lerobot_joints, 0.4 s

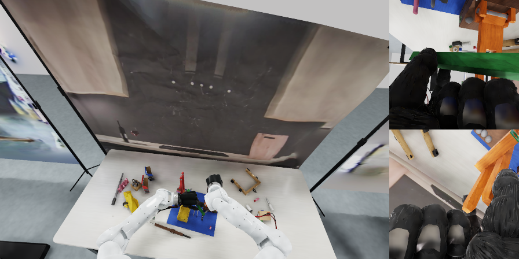R joints -46 -51 38 -118 -71 27 73, 476 -136 253, 4 12 -99, -98 19 -2, 41, tips -11 -113 187, -13 -171 185, -4 -125 121, 9 -127 110, 20 -126 101. L joints 57 -62 -36 -78 53 -47 10, 389 -62 155, -50 -61 -62, 56 -77 30, 13, tips 7 127 182, 1 160 181, 1 125 124, 13 124 111, 23 124 101. Camera -57 -39 1274, 71 3 -71, 5 -100 1
{"right_j1.pos": -45.6, "right_j2.pos": -51.1, "right_j3.pos": 37.6, "right_j4.pos": -118.0, "right_j5.pos": -71.0, "right_j6.pos": 27.3, "right_j7.pos": 72.7, "right_grip.pos": 43, "right_thumb_x.pos": -10.7, "right_thumb_y.pos": -112.6, "right_thumb_z.pos": 186.6, "right_index_x.pos": -13.2, "right_index_y.pos": -171.1, "right_index_z.pos": 185.2, "right_middle_x.pos": -3.8, "right_middle_y.pos": -124.9, "right_middle_z.pos": 120.6, "right_ring_x.pos": 8.8, "right_ring_y.pos": -127.4, "right_ring_z.pos": 110.5, "right_little_x.pos": 19.9, "right_little_y.pos": -125.6, "right_little_z.pos": 100.5, "left_j1.pos": 56.8, "left_j2.pos": -61.9, "left_j3.pos": -36.0, "left_j4.pos": -78.3, "left_j5.pos": 53.0, "left_j6.pos": -47.1, "left_j7.pos": 9.5, "left_grip.pos": 14, "left_thumb_x.pos": 7.4, "left_thumb_y.pos": 127.5, "left_thumb_z.pos": 182.2, "left_index_x.pos": 0.6, "left_index_y.pos": 160.0, "left_index_z.pos": 180.7, "left_middle_x.pos": 1.1, "left_middle_y.pos": 124.5, "left_middle_z.pos": 124.0, "left_ring_x.pos": 12.8, "left_ring_y.pos": 124.4, "left_ring_z.pos": 111.1, "left_little_x.pos": 23.3, "left_little_y.pos": 123.7, "left_little_z.pos": 101.1}

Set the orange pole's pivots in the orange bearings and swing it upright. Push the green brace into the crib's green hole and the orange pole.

{"right_j1.pos": -42.3, "right_j2.pos": -54.0, "right_j3.pos": 34.3, "right_j4.pos": -116.1, "right_j5.pos": -72.8, "right_j6.pos": 27.9, "right_j7.pos": 75.8, "right_grip.pos": 0, "right_thumb_x.pos": -11.2, "right_thumb_y.pos": -112.6, "right_thumb_z.pos": 186.7, "right_index_x.pos": -13.2, "right_index_y.pos": -171.1, "right_index_z.pos": 185.2, "right_middle_x.pos": -3.8, "right_middle_y.pos": -124.9, "right_middle_z.pos": 120.6, "right_ring_x.pos": 8.8, "right_ring_y.pos": -127.4, "right_ring_z.pos": 110.5, "right_little_x.pos": 19.8, "right_little_y.pos": -125.6, "right_little_z.pos": 100.5, "left_j1.pos": 56.8, "left_j2.pos": -61.9, "left_j3.pos": -36.0, "left_j4.pos": -78.3, "left_j5.pos": 53.0, "left_j6.pos": -47.1, "left_j7.pos": 9.5, "left_grip.pos": 0, "left_thumb_x.pos": 7.2, "left_thumb_y.pos": 127.4, "left_thumb_z.pos": 182.3, "left_index_x.pos": 0.5, "left_index_y.pos": 160.3, "left_index_z.pos": 180.9, "left_middle_x.pos": 1.2, "left_middle_y.pos": 124.5, "left_middle_z.pos": 124.0, "left_ring_x.pos": 12.8, "left_ring_y.pos": 124.4, "left_ring_z.pos": 111.1, "left_little_x.pos": 23.3, "left_little_y.pos": 123.7, "left_little_z.pos": 101.2}
